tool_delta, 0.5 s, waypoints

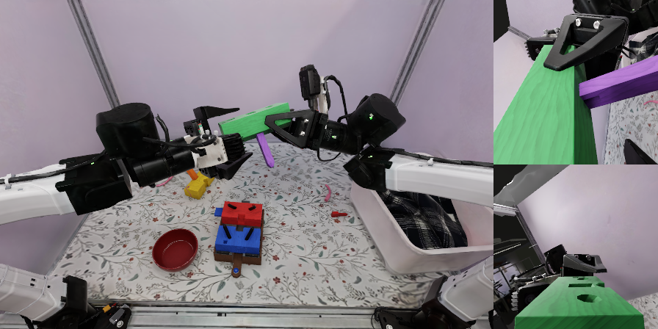R 36 212 377, -95 -30 -8, -21 44 88, 60. L -16 241 378, 85 -2 52, 27 88 -39, 86. Camera 649, 0 64 77, 100 1 0

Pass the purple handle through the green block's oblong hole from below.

R499500500500500500459 L507491502502502501499
